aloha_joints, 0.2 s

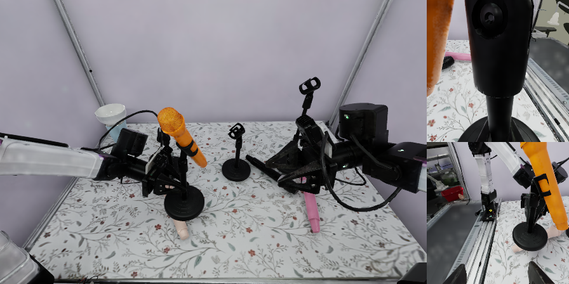R joints 29 69 46 -2 -70 -13, 176 -116 275, -19 97 -15, 97 16 -16, 59. L joints -27 96 48 3 75 38, 225 103 160, -28 -94 -19, -96 26 11, 16. Camera -91 9 579, 77 2 -64, 2 -100 -1
[-0.466, 1.682, 0.830, 0.055, 1.308, 0.659, 0.17, 0.512, 1.206, 0.809, -0.027, -1.224, -0.229, 0.64]

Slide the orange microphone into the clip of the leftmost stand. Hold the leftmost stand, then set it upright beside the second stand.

[-0.309, 1.540, 0.814, 0.016, 1.395, 0.653, 0.00, 0.509, 1.206, 0.813, -0.013, -1.227, -0.223, 0.65]
